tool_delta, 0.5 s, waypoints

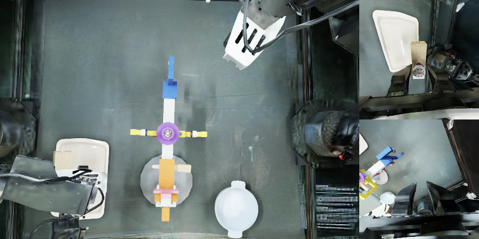R 129 434 177, -14 99 6, 53 3 85, 27. L -247 570 -92, -51 86 -2, -86 -51 4, 37. Camera 699, 5 100 7, 100 -5 0

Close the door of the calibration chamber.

R501502498499501500501 L527489541496497501463
